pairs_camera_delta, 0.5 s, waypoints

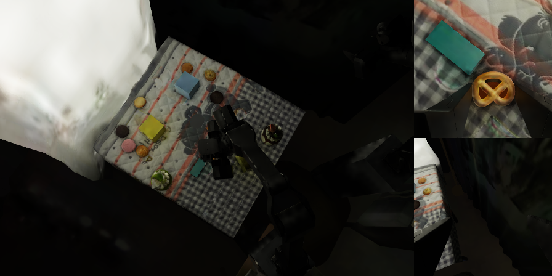R 406 -254 827, -50 -43 75, 77 -62 15, 86. L 14 54 1029, -40 27 87, -11 -96 25, 43. Camera 1026, 0 -24 -97

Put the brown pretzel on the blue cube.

R: position x=+0 y=+0 z=+0 rotation rx=+0.0 ry=-0.1 rz=+0.1 grip=+1 | L: position x=+1 y=-14 z=-61 rotation rx=+0.1 ry=-0.1 rz=+0.0 grip=-7
